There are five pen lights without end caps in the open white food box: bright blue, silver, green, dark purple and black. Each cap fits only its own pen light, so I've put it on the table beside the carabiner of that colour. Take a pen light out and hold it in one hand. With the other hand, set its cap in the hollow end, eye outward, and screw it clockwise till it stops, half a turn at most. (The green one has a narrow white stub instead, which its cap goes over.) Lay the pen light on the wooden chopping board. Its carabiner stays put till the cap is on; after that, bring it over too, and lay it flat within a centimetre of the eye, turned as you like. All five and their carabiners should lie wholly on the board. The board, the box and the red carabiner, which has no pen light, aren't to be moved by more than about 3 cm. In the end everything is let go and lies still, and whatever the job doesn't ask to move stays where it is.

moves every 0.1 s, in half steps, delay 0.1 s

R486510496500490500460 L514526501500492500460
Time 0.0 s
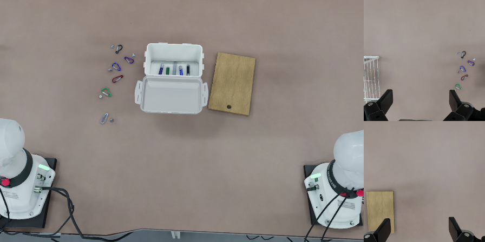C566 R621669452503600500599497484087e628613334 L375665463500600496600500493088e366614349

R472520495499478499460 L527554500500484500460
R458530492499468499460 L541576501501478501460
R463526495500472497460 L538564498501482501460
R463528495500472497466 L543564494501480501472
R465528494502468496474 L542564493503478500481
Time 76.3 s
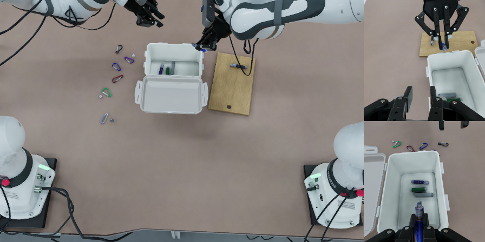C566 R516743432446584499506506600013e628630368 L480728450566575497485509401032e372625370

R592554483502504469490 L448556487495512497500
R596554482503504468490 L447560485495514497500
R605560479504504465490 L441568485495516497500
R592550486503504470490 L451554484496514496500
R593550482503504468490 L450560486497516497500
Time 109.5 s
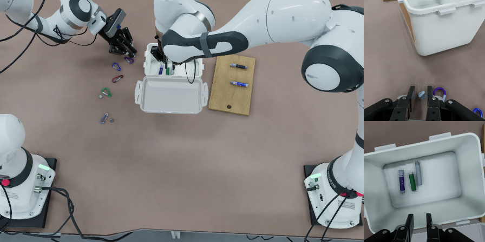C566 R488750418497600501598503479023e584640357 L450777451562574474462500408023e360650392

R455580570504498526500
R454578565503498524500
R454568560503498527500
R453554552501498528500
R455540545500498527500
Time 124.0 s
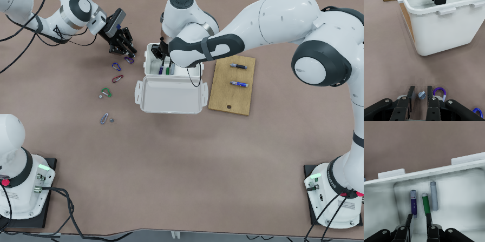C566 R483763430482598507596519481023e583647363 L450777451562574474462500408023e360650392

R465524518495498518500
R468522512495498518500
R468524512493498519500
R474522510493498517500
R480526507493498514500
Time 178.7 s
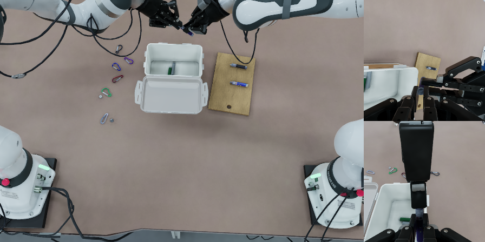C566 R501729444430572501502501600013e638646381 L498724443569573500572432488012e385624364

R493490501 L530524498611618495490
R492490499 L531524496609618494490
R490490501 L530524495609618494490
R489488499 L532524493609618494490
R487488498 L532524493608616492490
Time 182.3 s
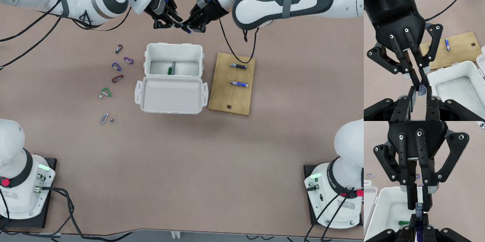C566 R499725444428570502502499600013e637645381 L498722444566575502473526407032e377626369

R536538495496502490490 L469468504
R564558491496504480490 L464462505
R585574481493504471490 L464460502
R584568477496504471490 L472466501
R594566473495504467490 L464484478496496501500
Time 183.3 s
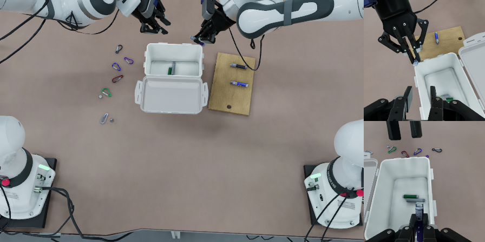C566 R514740439443582500506504600013e636639376 L485722435560580500473520406032e375618357

R615572467500506460490 L435510435492486512500
R602562474501504465490 L445506447495486510500
R602562474499504463490 L444506446495486510500
R604564472501504462490 L442506444495486512500
R610570470501504459490 L440510438495484512500
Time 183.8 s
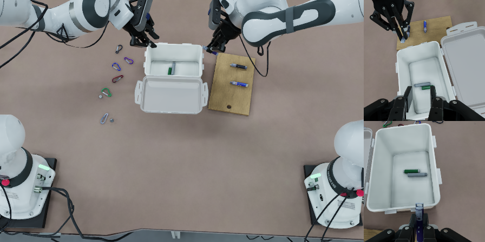C566 R527750435456590499510506599013e634634372 L475726424552585499477513404032e377613344

R597560473502502463490 L449504452495486510500
R598558475502502463490 L449504449498486510500
R601556475501504462490 L448506447498486510500
R609562473501504459490 L446510439496486511500
R596552476502504463490 L456504451499488508500
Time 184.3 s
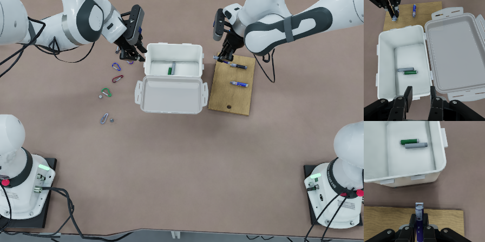C566 R539760432471596499514505599013e630631369 L464731413544590499482507402032e380611329

R586544477504504465490 L459508448499486508500
R581536479502504463490 L462512445499486508500
R581534479502504460490 L460518437498486510500
R572528485504502465490 L471512449498488507500
R563528490503500470490 L470518451501488507500
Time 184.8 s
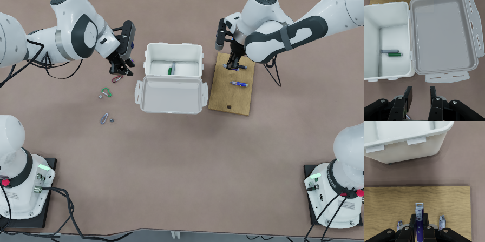C566 R547767428486599499518504598013e626630367 L454738402534594499488503401032e383611317

R557530492503500473490 L472524450501488507500
R557536495502500475490 L469534444499486508500
R551532497501500477490 L479526455501488507500
R543528500503500482490 L480532459502488506500
R537526502501498486490 L481538463504488507500
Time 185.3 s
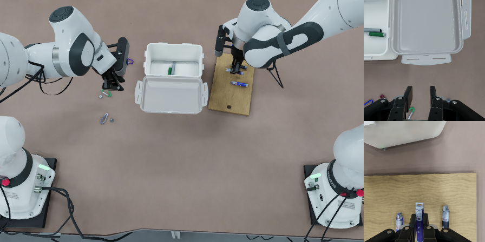C566 R551771427495600499519502598013e622630367 L445746392525597497494499400032e384612310

R532526503502498487490 L478548460505486509500
R532524503501498489490 L486540469505488506500
R530524503501498489490 L488544468504488507500
R527524503499498490490 L489552470502488506500
R527526503501498492490 L486562467501488507500
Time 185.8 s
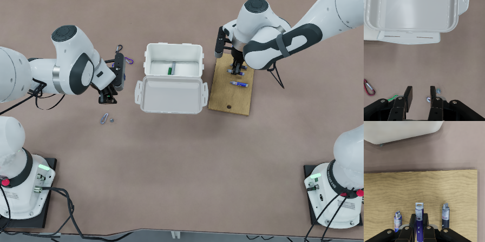C566 R552771427496600500520501598013e621630367 L438755384516599499502499400032e386613308

R525526502501498492490 L493554474501490504500
R525526502501498492490 L496554474497490505500
R523524501501498492490 L500550479497490505500
R523524501499496493490 L504548480495490507500
R523524501499496493490 L512538484497492503500e505496575
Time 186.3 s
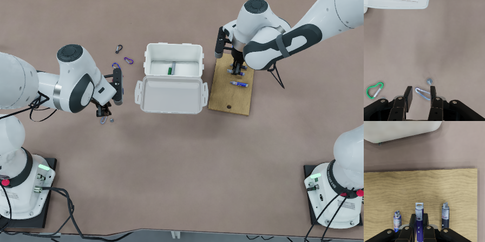C566 R552772427497600500520500598013e621631368 L431766378505600501509501400032e388613313

R520522501499498493490 L519532488496492501500e507498566
R514516501 L523524493497492500500
R507506502 L521518497499492501500
L528510502500494497500
R499496501 L535506506500498494500
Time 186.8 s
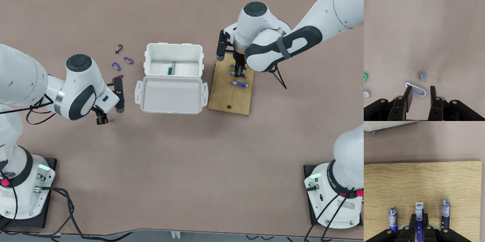C566 R555775427500600500519500598013e621632369 L427773374497600499515499401032e392614319

L539504511502500493500
L542504514502500490500
L544504517504500489500
L544498520504498489500
L545492521504500489500
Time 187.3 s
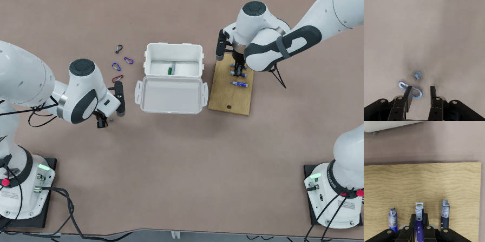C566 R555775427500600500519500598013e621632369 L427777373496600498516499401032e395615321

L544486525504502489500
L544486525505504488500
L544486525506504489500
L542486524505504490500
L537488521503502492500
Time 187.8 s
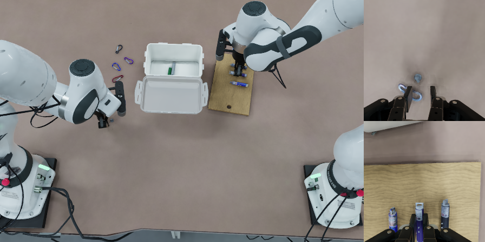C566 R555775427500600500519500598013e621632369 L429776374498600499516499401032e396615322

L525492516503502495500
L509496508
hold
L496502501
L496502501
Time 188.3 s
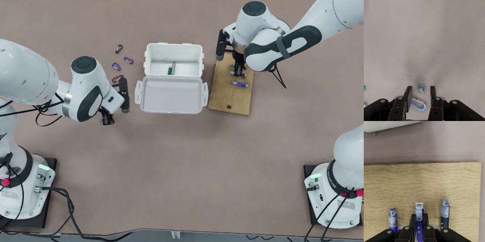C566 R555775427500600500519500598013e621632369 L433775376501600500515500401032e396615322

L497500500
hold
hold
hold
hold
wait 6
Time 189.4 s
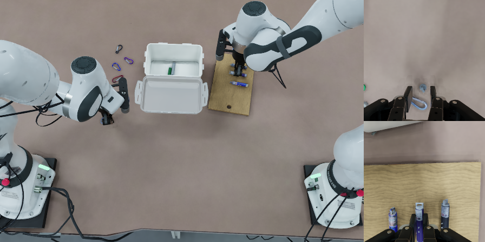C566 R555775427500600500519500598013e621632369 L432775376500600500515500401032e396615321

hold
hold
R503502500 L499506496
R503506500 L500512494
R503508500 L500518494
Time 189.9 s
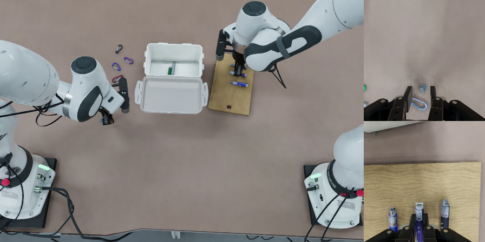C566 R555775427500600500519500598013e621632369 L433775376500600500515500401032e397616321

R501510499 L499524499
R501510499 L496524504
R499512499 L496520511
R499512499499500501514 L501516513
R496510498499500501510 L506512513
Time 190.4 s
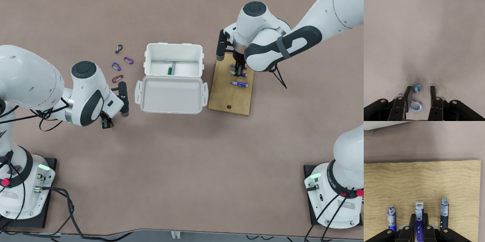C566 R555775427501600500519500598013e621632369 L431778374500600500515500401032e399617321

R496510498499498501510 L511508512
R496510498 L511506512
R495492497 L509504510
R493472498 L509504510
R483444499500490503500 L509504510e517510493
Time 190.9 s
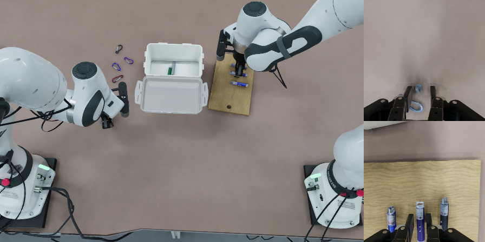C566 R555775427501600500519500598022e621631368 L432779374500600500515500401032e401618321

R473418500499482501500 L508504509e517508493
R476422500499482501500 L505504506
R464426502499470501500 L503504500
R453436501497460503500 L502502496
R441440499494452502500 L500500497
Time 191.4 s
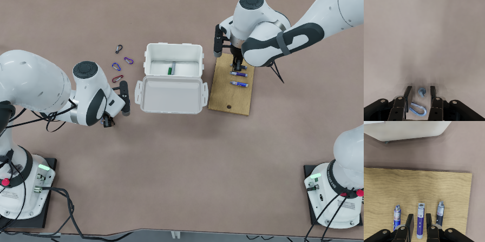C566 R550764428502600503505497600022e621628365 L432779376500600501515501401032e403619320

R431440500493448504500
R426440501493446504500
R425442503491444505500
R422446502491444505500
R416450502488444505500
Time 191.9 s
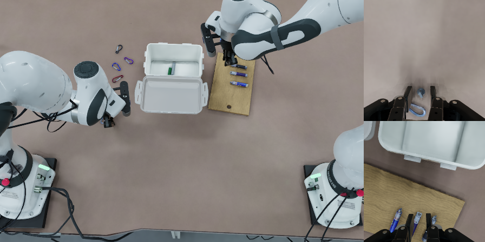C566 R540754428503600505472496596022e619628364 L432779376500600501515501401032e404619320

R409458503488444505500
R403466503488444505500
R398478505488444505500 L502498496
R396488506488442505500 L502498496e501500492
R397500511491442505500 L503498495e502502490
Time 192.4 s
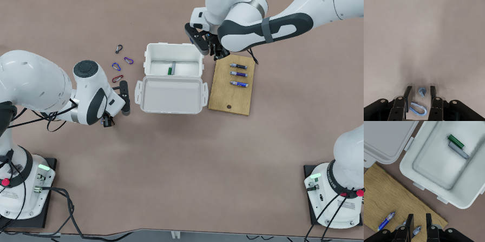C566 R527746428502600504442498582022e616631366 L432779376500600500516500401032e403619320

R399508512491442505500 L502498496
R400520514491442505500 L502500496
R400526514490442504500 L502502496
R403534514491442502500
R403540514491442502500
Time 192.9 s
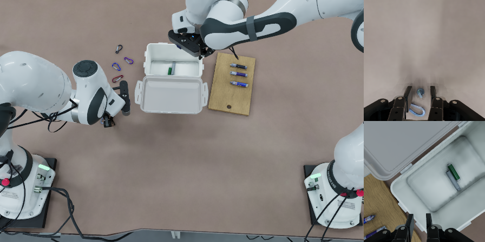C566 R511748429501600503418499557022e609639372 L433779375501600500515500401032e403619319

R406544514491442502500 L497502503
R407546516491442502500 L496502504
R413550516493442501500 L496502504
R417554518493442501500 L496502504
R434566516494458502500 L496502501
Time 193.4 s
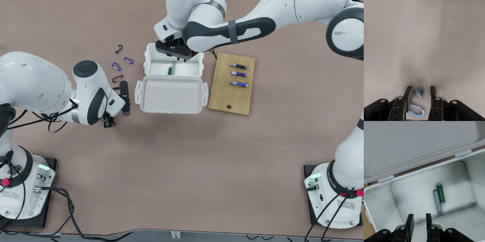C566 R497754429501600502403500525022e600650378 L433779375501600500515500401032e403619319

R451570514494472502500
R468568512494484502500
R477552513494490502500
R481544512496492504500
R481536512496494504500
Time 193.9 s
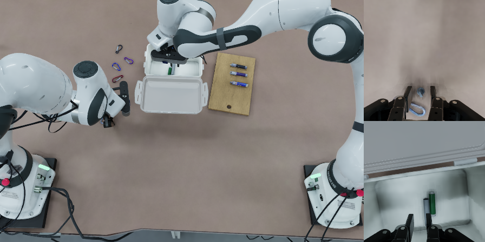C566 R492764430502600501401501516022e594659380 L432779375500600500515500401032e404619318

R482534510497494503500
R483532507498494504500 Le505502490
R483532507498494504500 Le505504490
R481532506497494505500
R484534506497494505500
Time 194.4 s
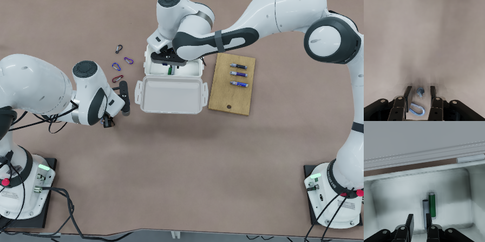C566 R492767430502600501401502515022e593661381 L433779375501600500516500401032e404619318

R484534506497494505500
R484528506497494505500
R484524506498494504500
R484518506498494504500
R484514506498494504500
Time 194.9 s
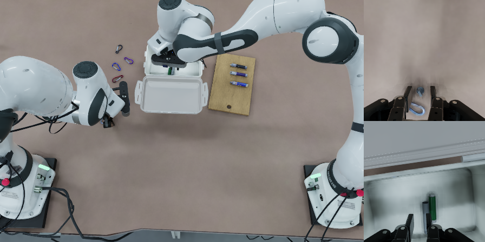C566 R492769430502600501401502515022e593662381 L432779375500600500515500401032e404619317

R484514506496494504500
R484514506496496504500
R487514506497496503500
R489512502
R493508501
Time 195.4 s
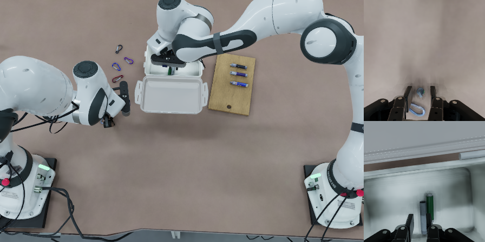C566 R491771431501600500401501513022e592664381 L433779375500600500515500401032e404619317

R496502498
hold
R501494499
R503494497
R503494497
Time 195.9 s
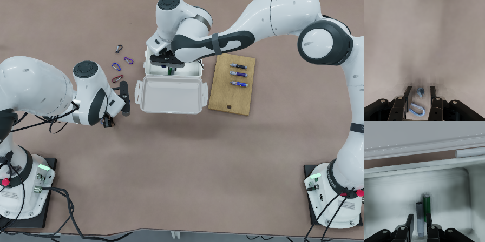C566 R490772431500600500401500513022e592665382 L432779375500600500515500401032e404620317

R503496497
R503496497
R503496497
R503496497
R503496497
R503496497
R503496497
R504496496
R504496496
R504498496
R504500496
R506502495
R505502493
R496502480498502504500
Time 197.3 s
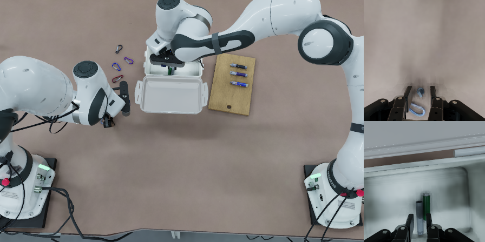C566 R490771431500600500401500513022e592665381 L432779375500600500515500401032e404620317

R489502467499502508500
R482500462501504513500
R482500462502506514500
R486500467502508517500
R488498471502508517500
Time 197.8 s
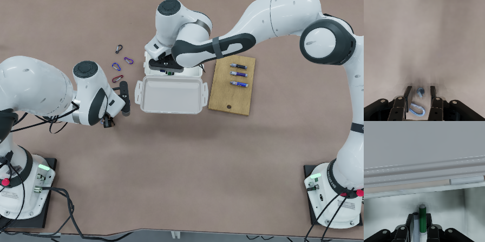C566 R487772425496600500401496512022e593663381 L432779375500600500515500401032e404620317

R491506484502506514500
R493512493501506510500
R493514498501506507500
R490516504502506506500
R490520506502506506500
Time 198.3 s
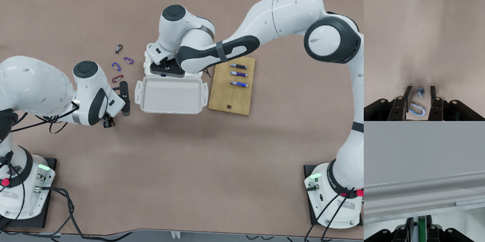C566 R487774422492600500401492513022e594661381 L432779375500600500515500401032e404620317

R488522508502504506500
R490524506502504506500
R488524505502504506500
R487522503502504506500
R486518505502504506500
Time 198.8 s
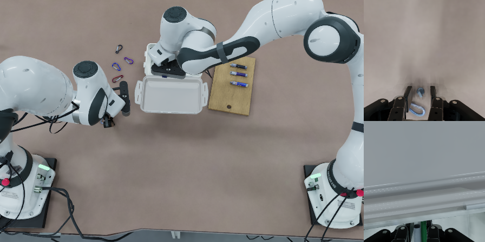C566 R488776422493600500401493513022e594661381 L432779375500600500515500401032e404620317

R484516506502504506500
R483514507502504506500
R483514507502504506500
R483514507502504506500
R484512506502504506500
R488510505
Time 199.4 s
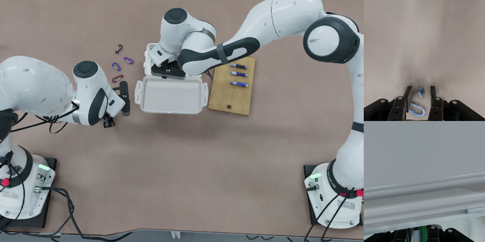C566 R487777422491600501401491514022e594662382 L432779375500600500515500401032e404620317

R491504505
R494498505
R495494507
R496494504
R499496501
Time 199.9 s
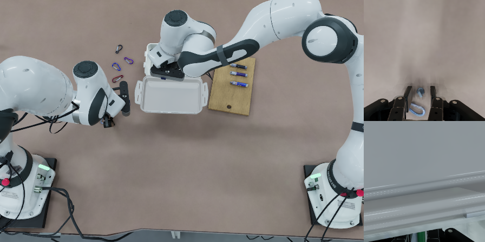C566 R486778423490599502402489515022e594663382 L432779375500600500515500401032e404620317

hold
hold
R504502499
R504502499
R504500499
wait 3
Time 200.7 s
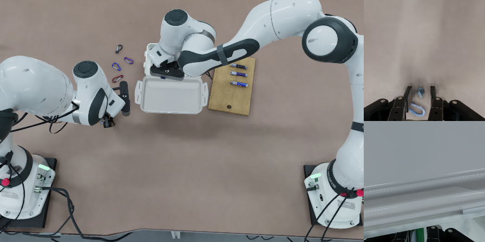C566 R485778423489599501402489515022e594664383 L432779375500600500515500401032e404620317

hold
hold
R501500501500500500477
R500500500500500500477
R500500500500500500478
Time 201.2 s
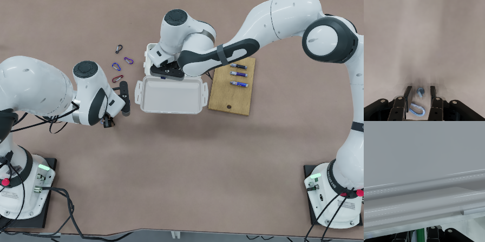C566 R486778423490599501402490515013e594664383 L432779375500600500515500401032e404620317

R500500500500500500487
R500500500500500500487
R500500500500500500487
R496498501
R489498502
R484498503
R479500503
R476502500
R475504498
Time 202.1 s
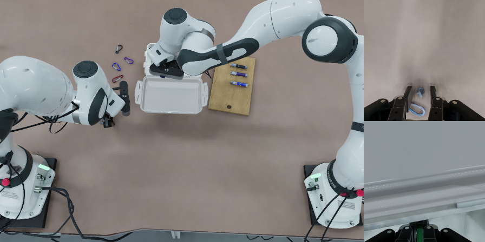C566 R485777424490599501402489515013e594664382 L432779375500600500515500401032e404620317

R477506499
R480506499
R486506499500498500514
R489506499500498500508
R490506498500498500508
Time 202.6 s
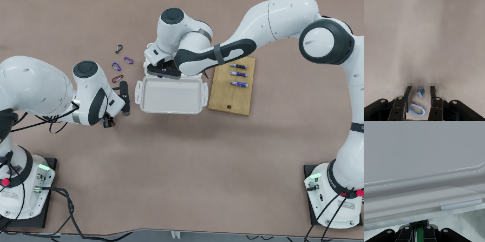C566 R483777424490599501402489516020e592665382 L432779375500600500515500401032e404620317

R490504498
R492504499
R494504500
R499492501
R501478501
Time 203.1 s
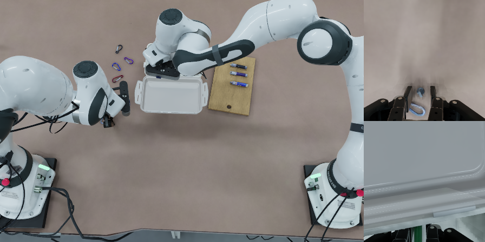C566 R481777423489599501402489515020e592666382 L432779375500600500515500401032e404620317

R503466503
R504456499
R519460510499500496500
R533468516498498491500
R537476518498498491500
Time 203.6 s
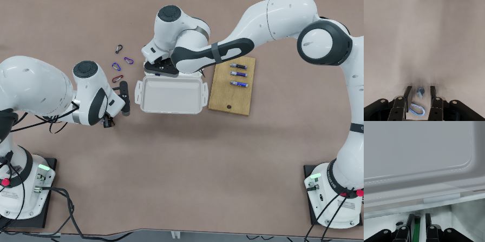C566 R482774426491600502401491514020e591666382 L432779375500600500515500401032e404620317

R539482517496500493500
R536486514496500493500
R533488511495500494500
R528488507495500494500
R524488506495500494500
